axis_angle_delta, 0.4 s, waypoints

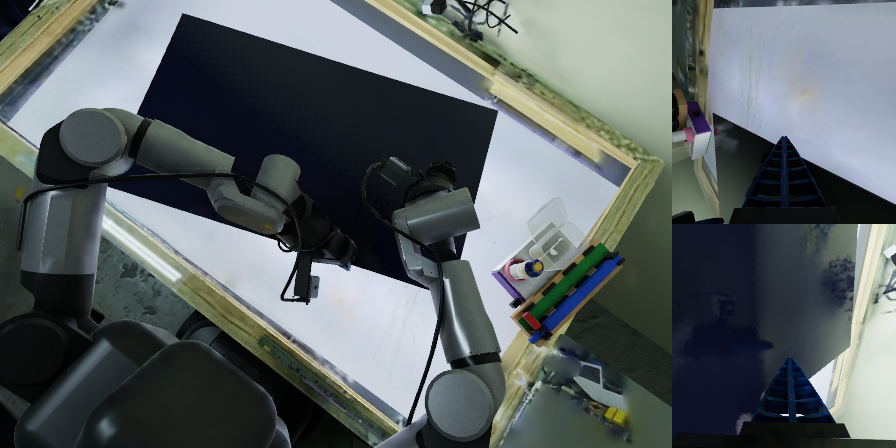R 609 -96 62, 52 11 -85, 85 6 53, 0. L 360 -52 21, 1 -61 -80, -38 74 -56, 0. Camera 249 -66 927, 18 9 -98, 60 -80 4

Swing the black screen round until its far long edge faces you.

right position: 0.0 0.0 0.0; rotation: -0.16 -0.98 -0.08 0.1
left position: 0.0 -0.3 0.1; rotation: -0.92 -0.38 0.08 0.9
